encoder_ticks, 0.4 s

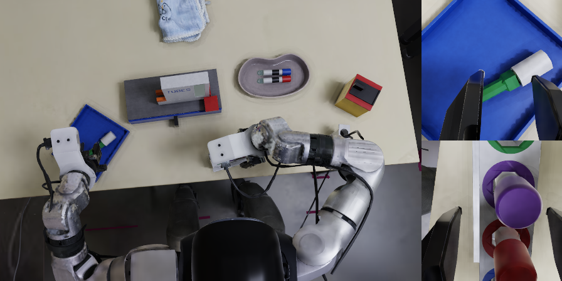R joints -77 -52 71 -27 36 57 50, 212 -45 50, -10 33 -94, 98 22 -2, 51. L joints 5 56 38 -25 -74 78 13, 251 299 76, 66 2 -75, 3 -100 1, 30. Camera 114 31 921, 15 -1 -99, -7 -100 0
1176,1458,2857,1743,2454,2698,2617,51,2110,2683,2479,1760,1207,2940,2194,30

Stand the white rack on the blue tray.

1182,1466,2864,1753,2447,2692,2608,52,2147,2633,2509,1798,984,2887,2543,30
